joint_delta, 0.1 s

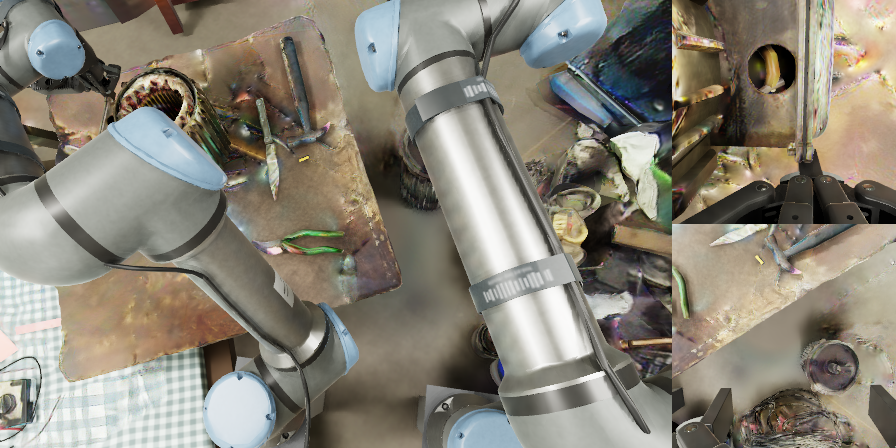R joints -65 -94 -84 -82 102 -58, 549 -28 362, 7 25 -97, 99 -12 4, 87. L joints -43 -120 -77 -74 90 -141, 565 609 150, 0 -1 -100, -14 99 -1, 0. Camera 81 -15 975, 29 12 -95, 14 -99 -8

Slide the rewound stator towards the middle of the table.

R500500500500500500501 L507510485507501477500
